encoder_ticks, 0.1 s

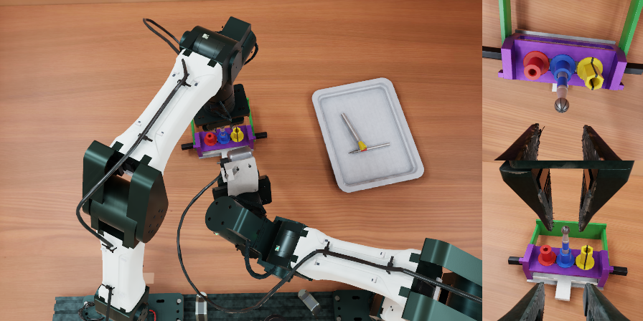R joints 66 89 41 13 45 28, 267 44 147, 89 22 -40, 23 -97 -1, 24. L joints -27 121 110 -81 2 -39, 355 64 136, -4 -1 -100, 21 -98 0, 26. Camera 17 19 892, 33 1 -95, -2 -100 -2
2796,3059,2509,2191,2563,2366,24,1736,3421,3303,1123,2068,1606,26

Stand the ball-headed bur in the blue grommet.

2796,3059,2509,2191,2563,2366,23,1736,3417,3316,1129,2050,1612,27
